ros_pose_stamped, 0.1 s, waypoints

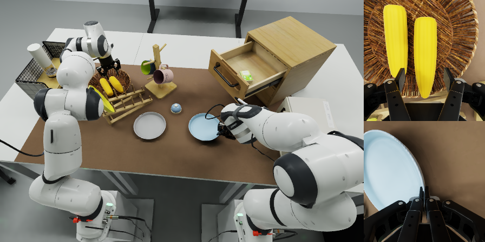R 408 -222 34, 21 44 -87, -41 -77 -49, 4. L 730 442 116, -2 -2 -100, 64 -77 0, 63. Camera -143 -47 998, 54 3 -84, 7 -100 0
right_pose: {position: {x: 0.4085, y: -0.2215, z: 0.0338}, orientation: {x: -0.939, y: 0.234, z: -0.051, w: 0.248}}
right_gripper: {position: 0.0043}
left_pose: {position: {x: 0.7300, y: 0.4425, z: 0.1164}, orientation: {x: 0.941, y: 0.339, z: -0.010, w: 0.006}}
left_gripper: {position: 0.0629}

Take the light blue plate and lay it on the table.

right_pose: {position: {x: 0.4107, y: -0.2254, z: 0.0218}, orientation: {x: -0.944, y: 0.221, z: -0.053, w: 0.240}}
right_gripper: {position: 0.0000}
left_pose: {position: {x: 0.7343, y: 0.4387, z: 0.0984}, orientation: {x: 0.941, y: 0.337, z: -0.003, w: 0.003}}
left_gripper: {position: 0.0627}
